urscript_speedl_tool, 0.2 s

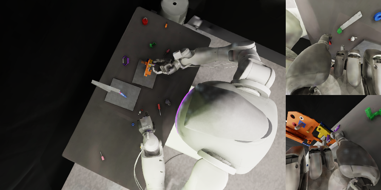R 74 1008 298, -96 -18 22, 21 8 97, 27, tips -52 -69 199, -49 -102 198, -29 -70 100, -9 -76 95, 8 -85 85. L 40 1010 -64, 10 99 8, -61 0 79, 51, tips -51 68 197, -50 129 197, -23 78 97, -4 79 90, 17 85 83. Camera 1089, 0 100 9, 100 0 0

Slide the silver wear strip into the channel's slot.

speedl(in_tool([0.000, 0.000, 0.000, 0.00, 0.00, 0.00]), a=5) # right
rq_move(176) # right
set_thumb([0.000, 0.000, 0.000]) # right
set_index([0.000, 0.000, 0.000]) # right
set_middle([0.000, 0.000, 0.000]) # right
set_ring([0.000, 0.000, 0.000]) # right
set_little([0.000, 0.000, 0.000]) # right
speedl(in_tool([-0.001, -0.001, 0.011, 0.00, 0.00, 0.00]), a=5) # left
rq_move(126) # left
set_thumb([0.000, 0.000, 0.000]) # left
set_index([0.000, 0.000, 0.000]) # left
set_middle([0.000, 0.000, 0.000]) # left
set_ring([0.000, 0.000, 0.000]) # left
set_little([0.000, 0.000, 0.000]) # left
